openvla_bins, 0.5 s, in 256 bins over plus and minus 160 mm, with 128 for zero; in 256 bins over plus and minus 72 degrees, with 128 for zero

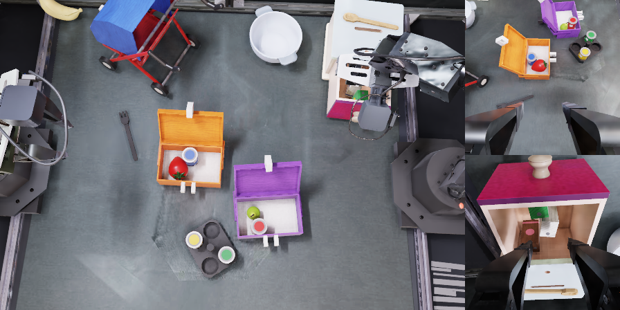R 273 -160 901, 4 3 100, -99 -13 4, 39. L -275 -26 705, 61 21 76, -2 97 -25, 42. Camera 939, 1 -26 -97

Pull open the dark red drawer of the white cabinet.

128 129 161 128 129 133 155 128 128 128 128 128 128 170
